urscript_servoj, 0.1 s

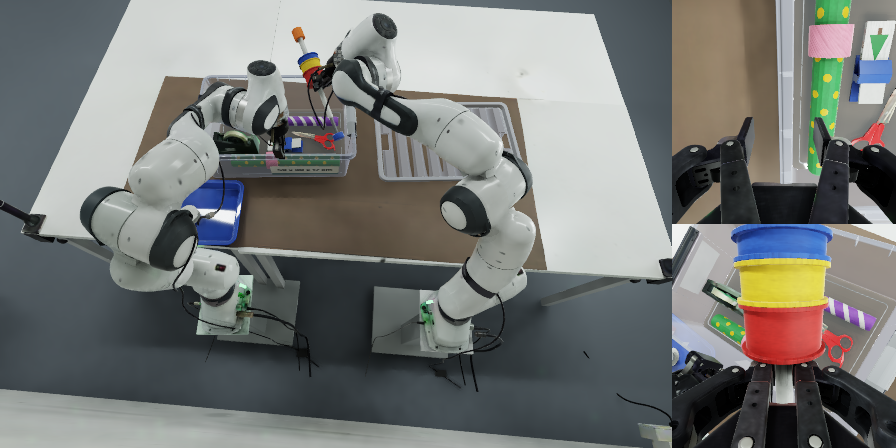R joints 26 16 12 -84 14 130 2, 580 102 346, 24 51 -83, 55 -77 -32, 17. L joints -10 -17 -17 -129 -6 114 -114, 429 216 209, 0 -1 -100, 100 8 0, 53. Camera -240 -4 1171, 39 2 -92, 7 -100 1
servoj([0.4602, 0.2705, 0.2066, -1.4650, 0.2367, 2.2728, 0.0318]) # right
rq_move(207) # right
servoj([-0.1739, -0.3052, -0.2887, -2.2479, -0.1102, 1.9846, -1.9967]) # left
rq_move(103) # left

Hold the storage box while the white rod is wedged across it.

servoj([0.5574, 0.5413, 0.1414, -1.2331, 0.1337, 2.3145, 0.3305]) # right
rq_move(254) # right
servoj([-0.1736, -0.2919, -0.2893, -2.2368, -0.0962, 1.9735, -2.0064]) # left
rq_move(102) # left
